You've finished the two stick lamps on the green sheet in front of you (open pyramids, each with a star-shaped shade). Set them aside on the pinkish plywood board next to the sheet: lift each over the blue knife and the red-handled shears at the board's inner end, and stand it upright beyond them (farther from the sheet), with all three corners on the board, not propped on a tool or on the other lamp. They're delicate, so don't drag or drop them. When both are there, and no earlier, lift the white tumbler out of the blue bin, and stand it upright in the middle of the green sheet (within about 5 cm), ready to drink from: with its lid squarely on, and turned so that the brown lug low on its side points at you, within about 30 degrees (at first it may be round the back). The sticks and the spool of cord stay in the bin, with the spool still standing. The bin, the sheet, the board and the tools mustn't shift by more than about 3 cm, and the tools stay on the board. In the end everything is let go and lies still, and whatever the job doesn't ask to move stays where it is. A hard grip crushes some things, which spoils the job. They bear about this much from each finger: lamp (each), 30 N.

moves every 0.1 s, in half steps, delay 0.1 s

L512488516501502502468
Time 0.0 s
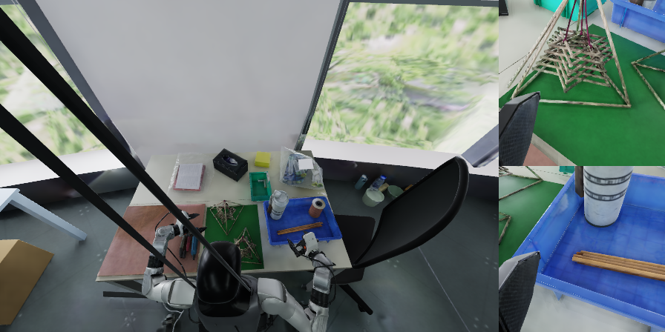C549 R557720335461541583591501542082e558709256 L447719352578535551558489419082e413712285

L524476530504506502468
L539466548504508505482
L546464558502508506500
L550466560502508506500
L550476557502508506500
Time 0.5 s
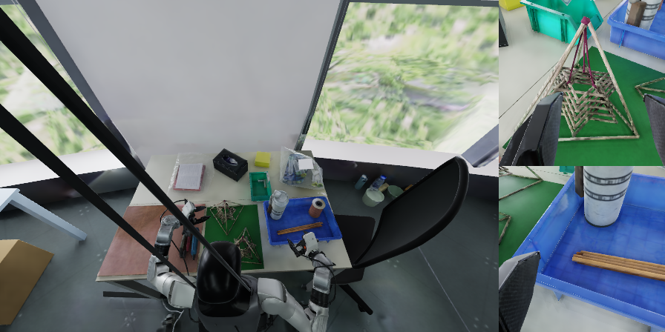C549 R557720335461541583591501542082e558709256 L455710361581533548552495415051e415708295

L540486545501506507500
L532490536500504506500
L517496520
L508500509
hold
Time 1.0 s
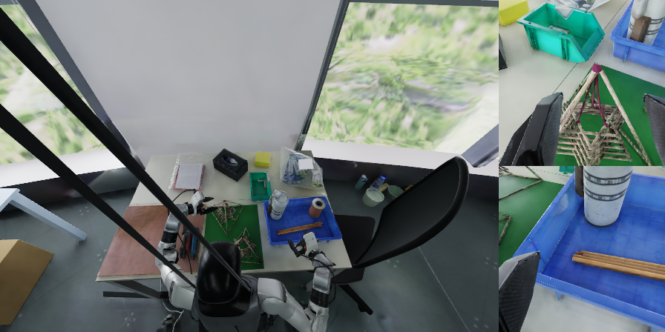C549 R557720335461541583591501542082e558709256 L463706369582535545549497413051e420704306

L504496502
L504494502
L504494502
L501496502
hold
hold
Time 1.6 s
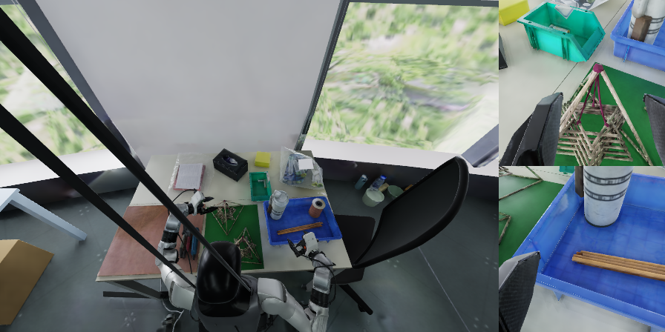C549 R557720335461541583591501542082e558709256 L463706370582535545549498413051e421704306

L522506513
L542516524
L550524530501500502494
L545526530500500503494
L535522525500498503488
L527518519500498503488
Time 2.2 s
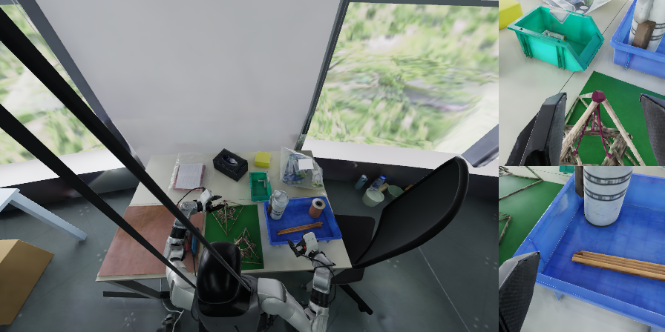C549 R557720335461541583591501542082e558709256 L472709374583535544548498412044e426705310

L514512509501498502488
L505504506500500500488
L501500502500500500488
L500500500500500500488
L502498499501500502488
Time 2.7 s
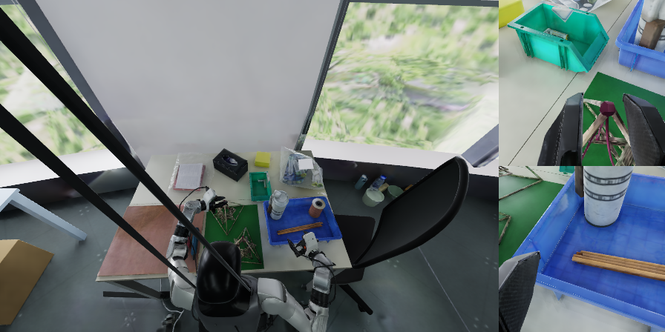C549 R557720335461541583591501542082e558709256 L475711377582535545549498413022e429705312

L502500499500502500489
L502502499500500500492
hold
hold
hold
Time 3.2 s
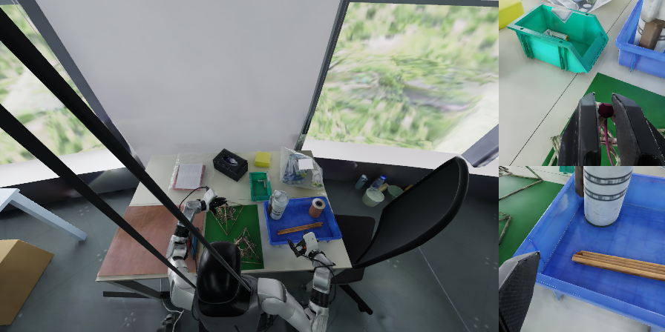C549 R557720335461541583591501542082e558709256 L475711376582535545549499413010e429705312

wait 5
L500476500
L500452500
L500456500
L498472501
L498490501
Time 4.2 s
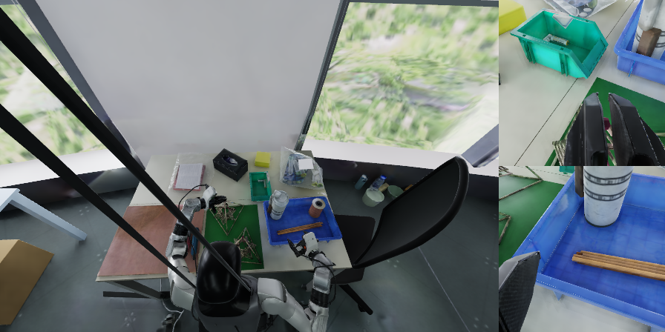C549 R557720335461541583591501542082e558709256 L475707376581536545549498413005e428703313

L498488501
L500500500500500500500
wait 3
L500498500500500500527
L500498500500500500527
L500500500500500500515
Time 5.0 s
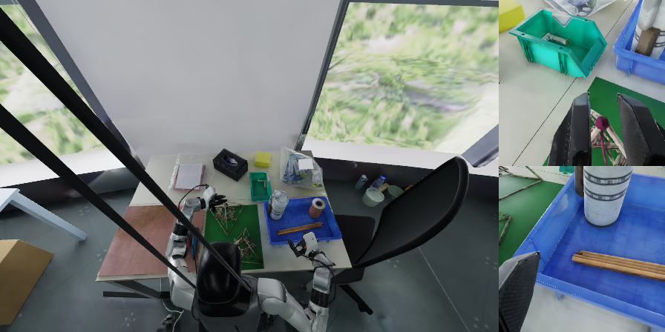C549 R557720335461541583591501542082e558709256 L475707376582536545549498413023e428703313

hold
hold
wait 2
L504514502
L508528503503502500500
L508534503
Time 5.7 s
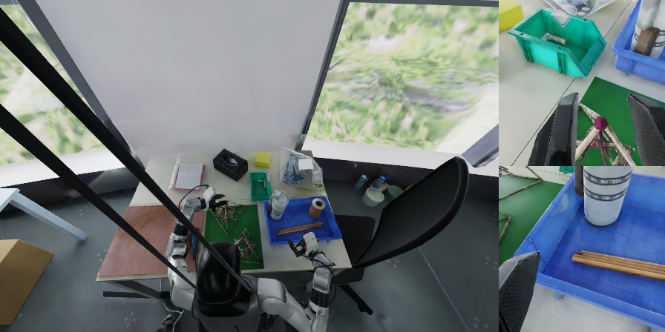C549 R557720335461541583591501542082e558709256 L476708376582536545549498413031e429703313

L504532505
L500520503501498502494
L501510502500498500494
L500506500500500500488
L502502499500500500488
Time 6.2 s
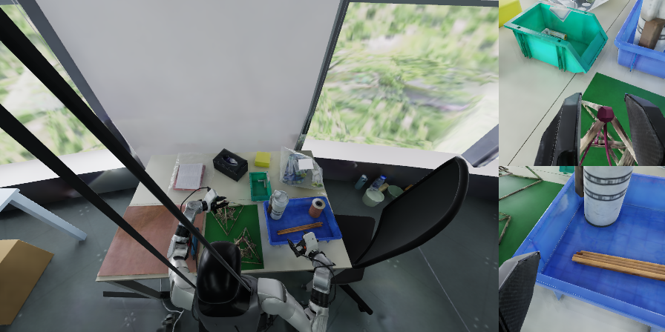C549 R557720335461541583591501542082e558709256 L476712377582536545549499413024e429706312

L500502500500500500488
L500504500500500500491
L500504500500500500493
L500502500500500500495
L500502500500500500495
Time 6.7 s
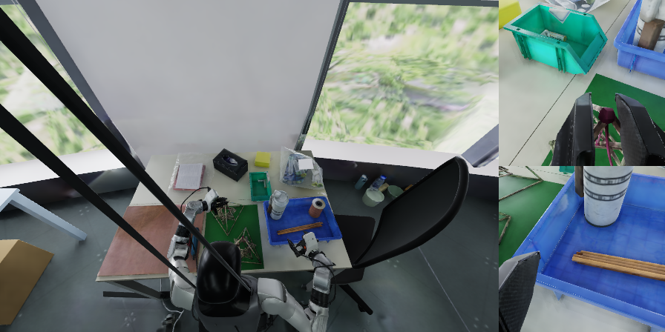C549 R557720335461541583591501542082e558709256 L476712377582535545548499412014e429706312

L500502500500500500504
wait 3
L500492500
L500482500
L500464500
L498448501
L500456500503500500504
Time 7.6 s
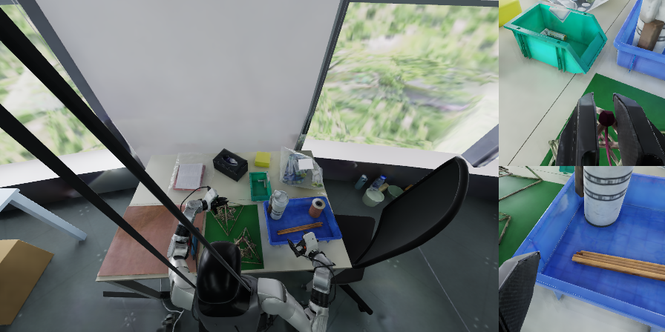C549 R557720335461541583591501542082e558709256 L476710377582536545549498413010e429705313

L502476499
L502488499
L500500500500500500500
hold
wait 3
L493496498502490496540
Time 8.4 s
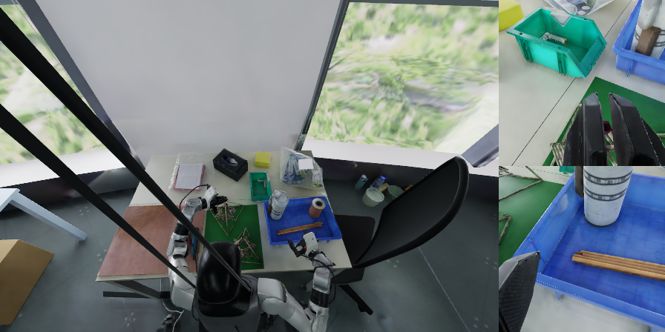C549 R557720335461541583591501542082e558709256 L476708377581537545549498413006e429704313

L486494499501480492540
L478490493502466487530
L476486491502456485511
L480490480505452482500
L482492476507450483500
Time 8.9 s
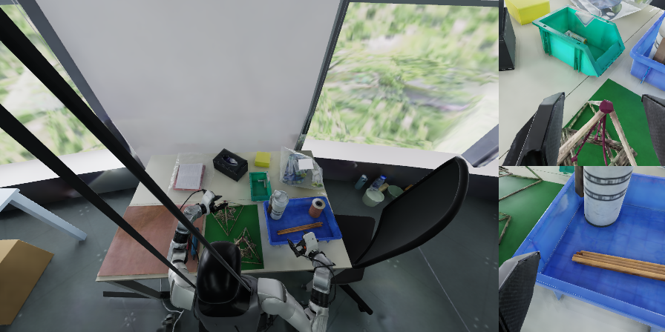C549 R557720335461541583591501542082e558709256 L473709375572532562567493426049e429711307

L482498470510448484500
L485502465509446486500
L488510460511446488500
L494512457512446489500
L499516456512450492500
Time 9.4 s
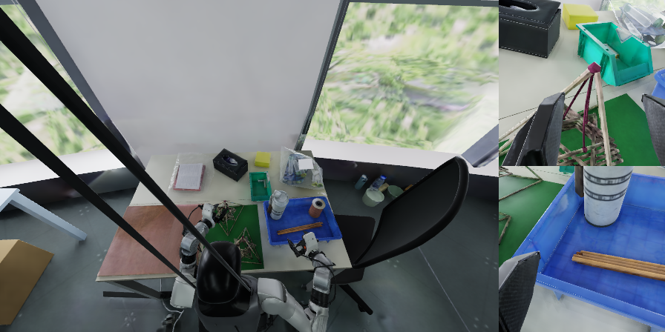C549 R557720335461541583591501542082e558709256 L470712368545521587589484458049e439726295

L509512455513458494500
L512508463513468497500
L518504469513478497500
L517496480509490498500
L515494490
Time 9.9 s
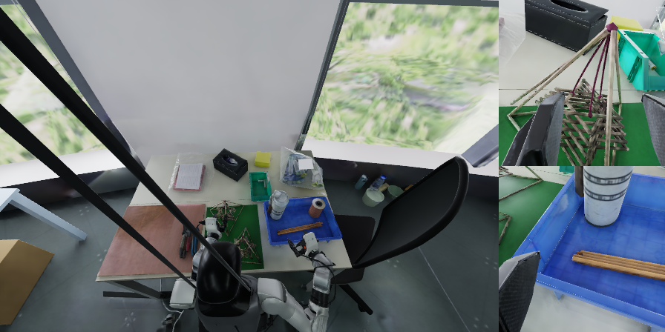C549 R557720335461541583591501542082e558709256 L469717360517514597597483485049e448733279

L513496494
L513496494
L513496494
L512496495
L507498496
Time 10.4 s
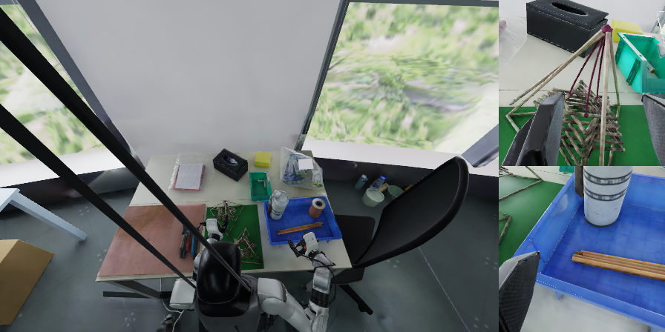C549 R557720335461541583591501542082e558709256 L470716360517513598597483486049e449733278

L505500496
L503500497
hold
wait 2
L506504524
L511506546500500503500
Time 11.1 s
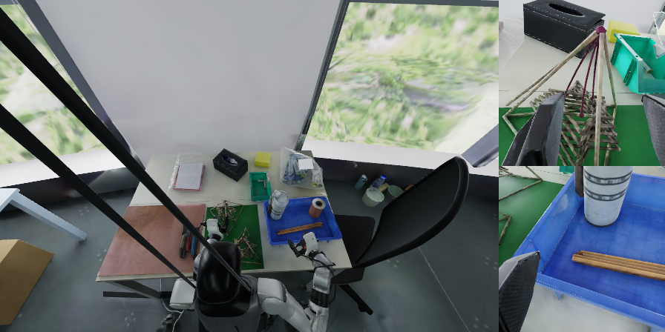C549 R557720335461541583591501542082e558709256 L471716360517513598597482485049e449733279

L512508559501500504494
L505510557500498503494
L503508546498498501488
L502506536500498500488
L500502521500500500488
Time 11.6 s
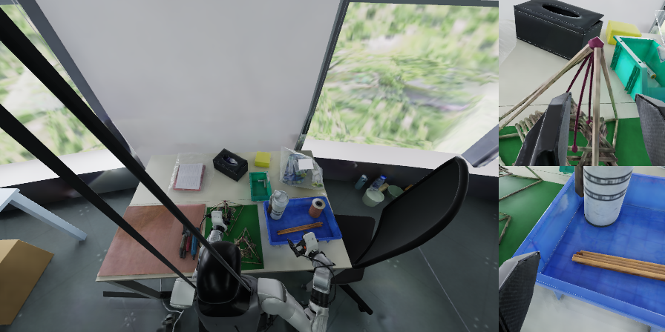C549 R557720335461541583591501542082e558709256 L474717370518513597597484484037e451731287

L499498511502500499488
L498494504502500499488
L498494504502500499488
L498494504502500499488
L500494503503500500490
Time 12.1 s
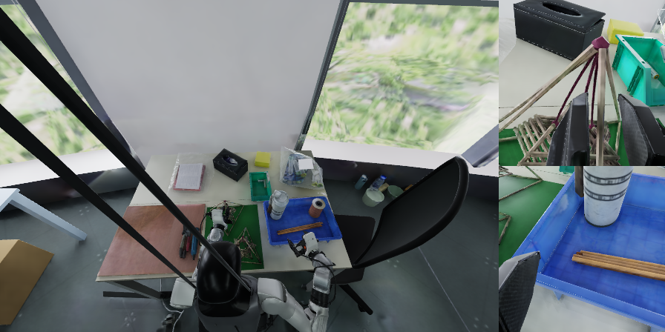C549 R557720335461541583591501542082e558709256 L474718372518514597597484484015e451731288

L500496503503500500493
hold
hold
hold
hold
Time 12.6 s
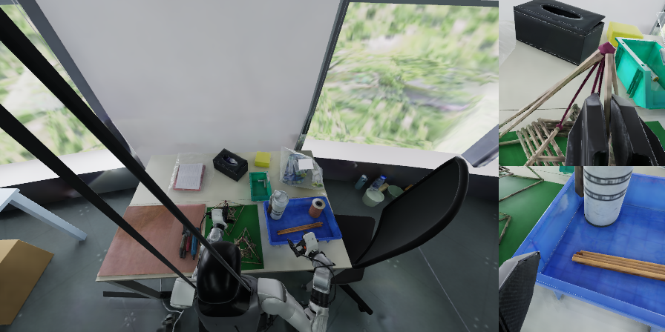C549 R557720335461541583591501542082e558709256 L474718372518513598597484484004e451731288

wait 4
L500500500500500500496
hold
hold
L500498500500500500504
hold
L500492500
L502486499
L500468497
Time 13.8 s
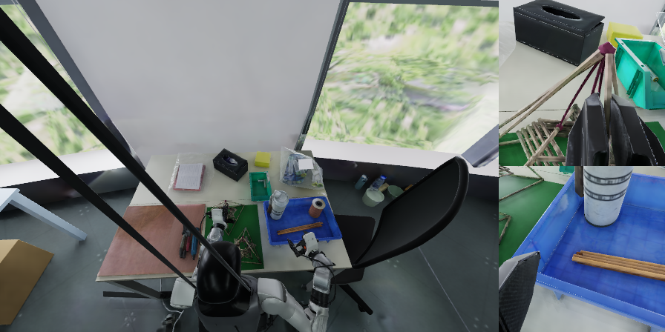C549 R557720335461541583591501542082e558709256 L474717372518512598597485484004e451730289

L499458498
L499470498
L499492498
hold
hold
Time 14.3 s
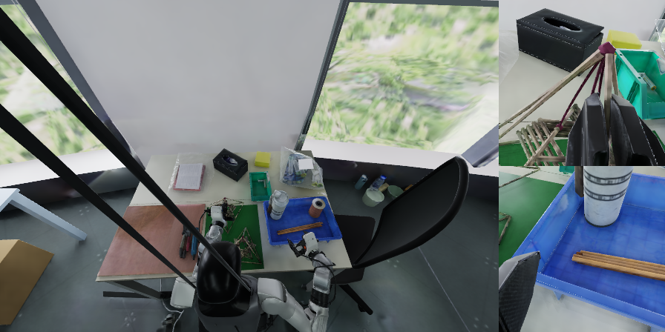C549 R557720335461541583591501542082e558709256 L474711372517512598598485484004e452729293

hold
L496480498499498498500
L490458498499496498500
L451442493499484498500
L412444487497472500500
L375462482497458500500
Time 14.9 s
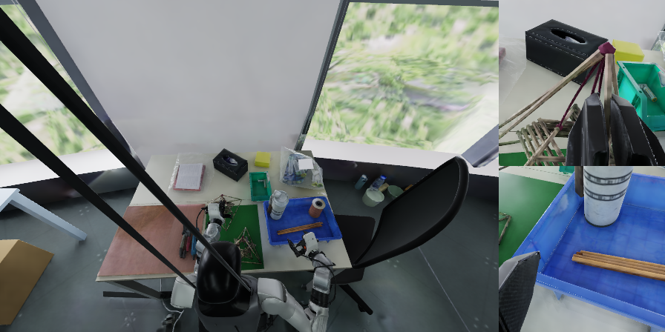C549 R557720335461541583591501542082e558709256 L469702372512511599598484490004e454727297

L361480478497454500500
L353498475497452500500
L350500475497450500500
L350504469497450500500
L351510463497450500500
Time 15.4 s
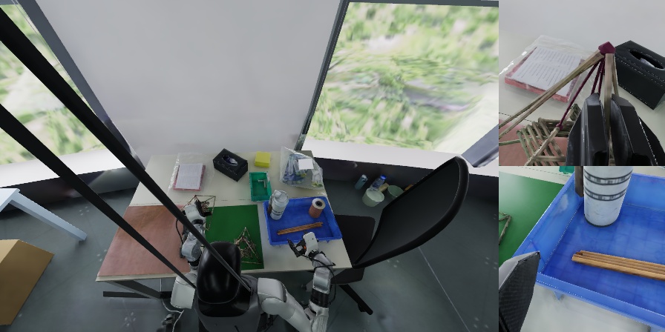C549 R557720335461541583591501542082e558709256 L438698367477512597596484524004e450726300

L354508452498452501500
L356512448497454500500e449506478
L359508440499456498500e446506475
L366510439500460497500
L371514432500460497500
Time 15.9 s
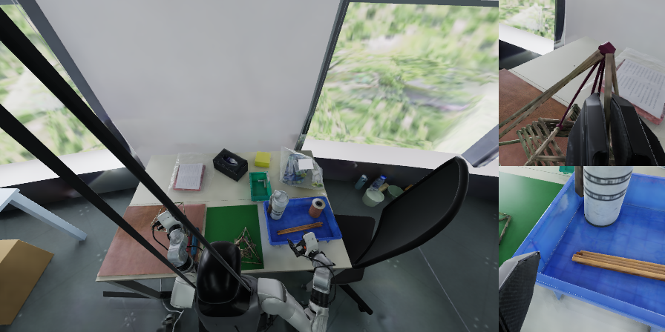C549 R557720335461541583591501542082e558709256 L406699356444513582580485558004e441726296

L369514426500460500500
L373514425500462500500
L376512425500462500500
L385516430500466500500
L394518434500468500500
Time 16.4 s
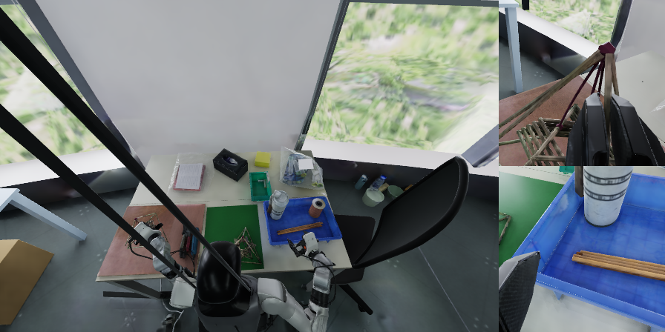C549 R557720335461541583591501542082e558709256 L379702341424513563561484577004e434727290

L420530451500476500500
L440538462498482501500
L467544478500490503500
L484542488500494503500
L493528495
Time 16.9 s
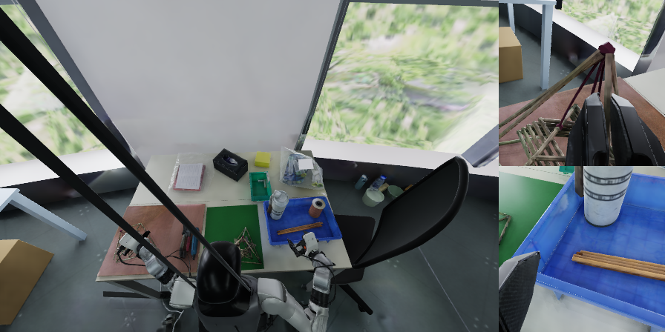C549 R557720335461541583591501542082e558709256 L366711332416515552549482585004e433728284

L495516497
L496508498
L496504495
L496504495
L496504495
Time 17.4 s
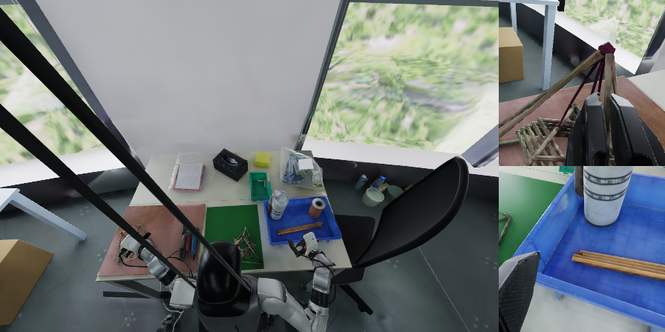C549 R557720335461541583591501542082e558709256 L365714332415513551548481586004e435730283

L496504495
L496504495
L496502495
L497502497
hold
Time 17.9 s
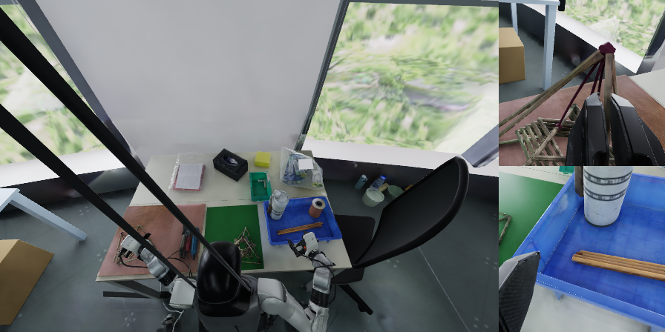C549 R557720335461541583591501542082e558709256 L365715331415513551548483586004e435730282

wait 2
L500500500498500501519
L500500500498500501519
L501498502500500500511
L501496502
hold
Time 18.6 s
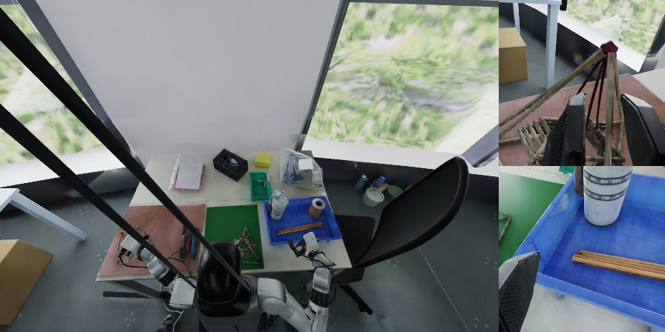C549 R557720335461541583591501542082e558709256 L365715331415514550548484586021e434730282

L501494502
L518480500503508500529
L537468497503516500529
L562468498501534502516
L577476499500546500500
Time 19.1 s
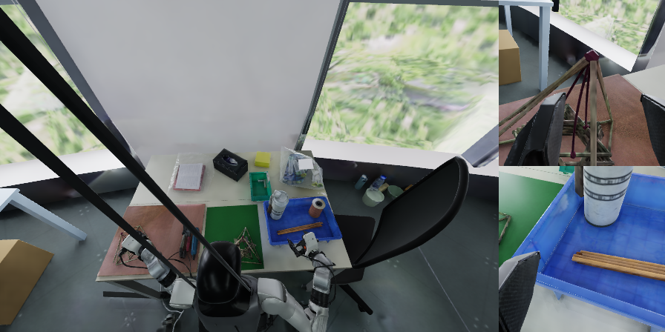C549 R557720335461541583591501542082e558709256 L369711331418513556554484583048e434730280

L585488505499556498500
L586496510499558498500
L583504510499560498500
L581504511500560500500
L579506511502558499500
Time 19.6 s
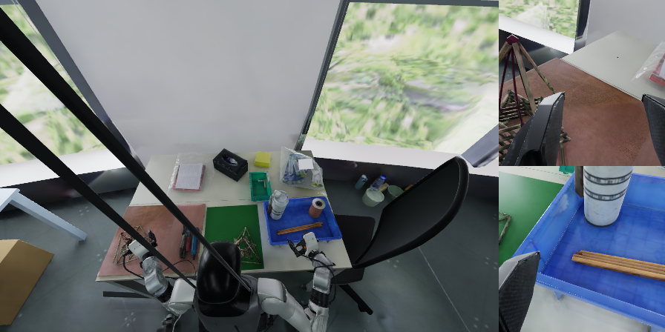C549 R557720335461541583591501542082e558709256 L387709333448514584583485553049e433730270

L576504511503558500500
L575506509503558500500e489482445
L575512509502558499500e486480451
L580510507502558499500
L581508504503556500500
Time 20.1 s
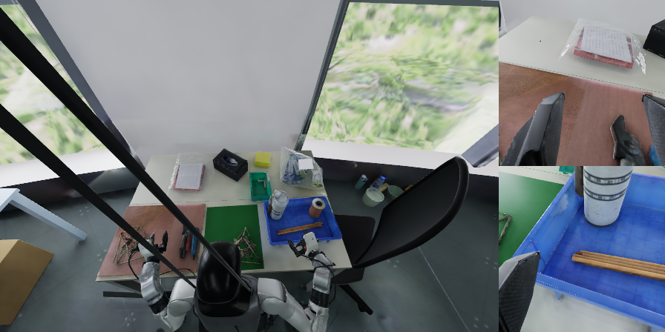C549 R557720335461541583591501542082e558709256 L405711335491513599598486511049e431726259

L585510500503556500500
L585512494500556500500
L590512490501556502500
L593512488501556502500
L599512485501554502500
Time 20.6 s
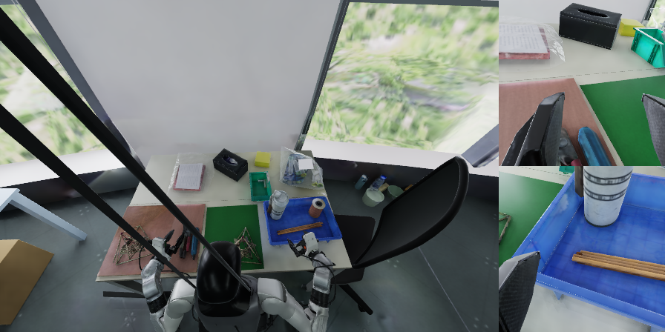C549 R557720335461541583591501542082e558709256 L426712336536510593593487465049e428724256

L603512484500556503500
L610512480500556503500
L615510476501556502500
L622508472501556502500
L627508471501556502500
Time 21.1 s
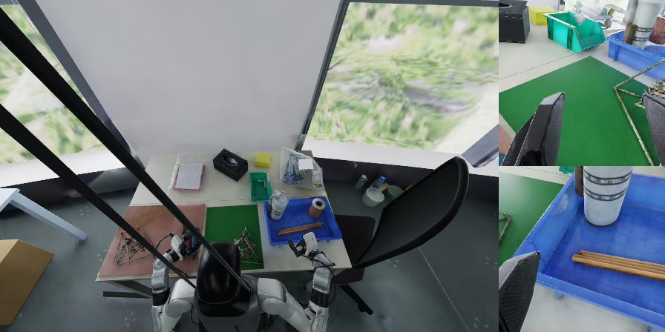C549 R557720335461541583591501542082e558709256 L451714332573511568569489428049e426724259

L624508468501554502500
L620508467500550500500e492504542
L595508472500538500500e493502535
L574506478499528498500
L539502490500514497500
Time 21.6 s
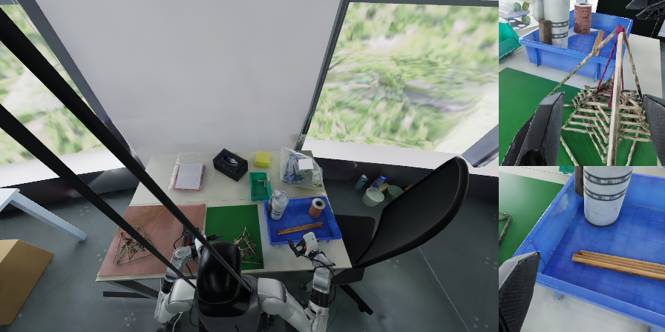C549 R557720335461541583591501542082e558709256 L477715326593512535536492407049e424725267

L516502497
L500502503
L495498504
L495498504
L495498504
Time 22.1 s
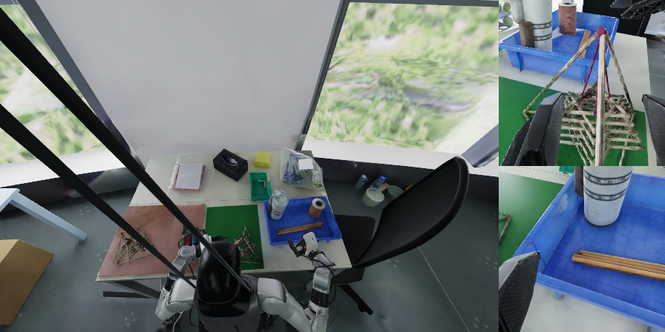C549 R557720335461541583591501542082e558709256 L481716324595512530531492405049e425725269

L495498504
L495500504
hold
hold
hold
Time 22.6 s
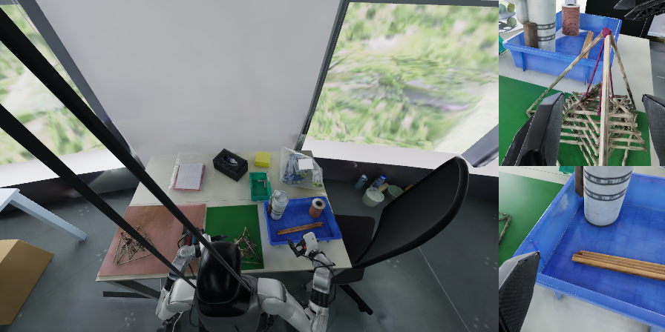C549 R557720335461541583591501542082e558709256 L481716325594511532533492406049e425725269

hold
L527502495
L555504489503500500500
L565508496503502503494
L562508507503502503494
L547510517501502504488
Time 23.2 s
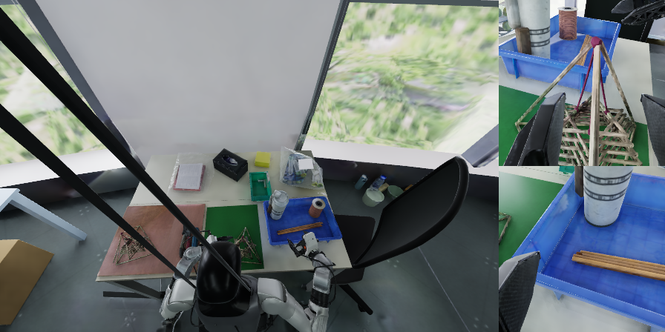C549 R557720335461541583591501542082e558709256 L489716325594510532533493406046e428727270

L536512519498502504488
L519512513498502504488
L510508505498502501488
L504504499498500501488
L504500499501500502488
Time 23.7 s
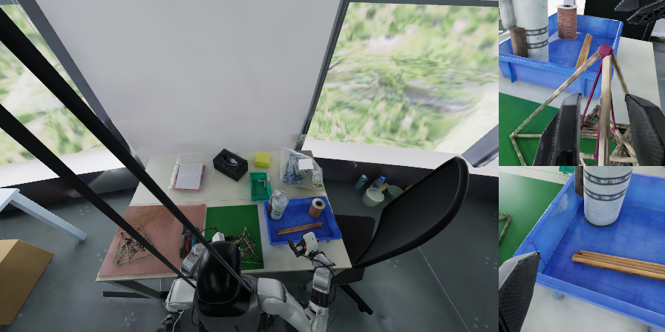C549 R557720335461541583591501542082e558709256 L494717328594511531532493406025e431729276

L503500497501502502488
L503500497501502502490
L502500499501500502492
hold
hold
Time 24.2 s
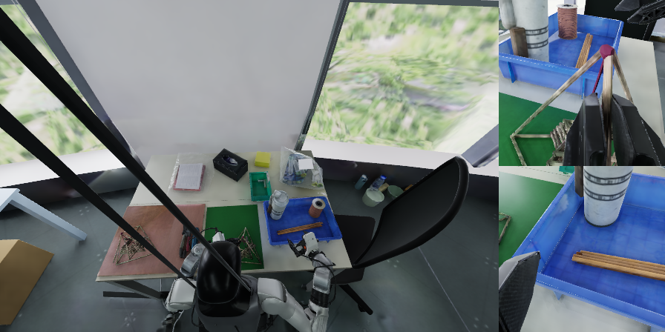C549 R557720335461541583591501542082e558709256 L494717328594512532532493406006e431729276

hold
hold
L500500500500500500504
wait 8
L500490500
L500480500
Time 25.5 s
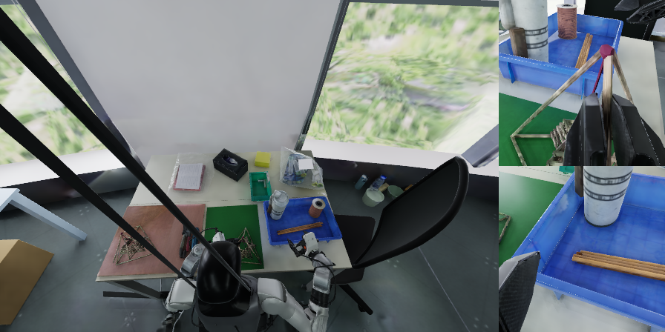C549 R557720335461541583591501542082e558709256 L494717327594512531532493406006e431729276

L500462500
L500450500
L499464498
L497486497
hold
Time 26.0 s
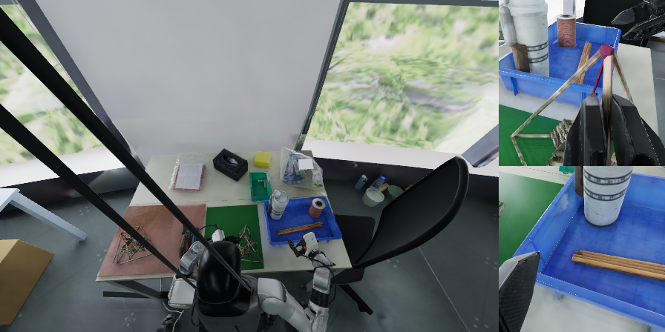C549 R557720335461541583591501542082e558709256 L494710327594512531532494405006e432728282

hold
hold
L491484505499498498500
L485468510499494498500
L450460531502482499500
